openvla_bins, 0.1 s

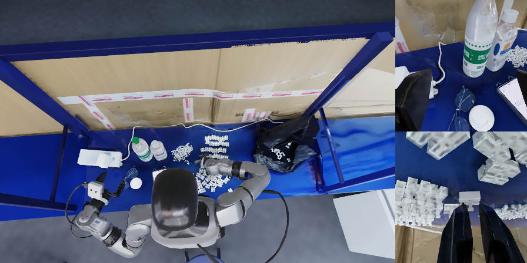R 20 125 1043, -26 -14 95, -91 37 -19, 11. L -331 182 844, 30 -72 63, 95 26 -16, 80. Camera 1026, 0 -40 -91

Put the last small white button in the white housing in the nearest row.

128 128 127 128 128 128 33 128 128 128 128 128 128 255
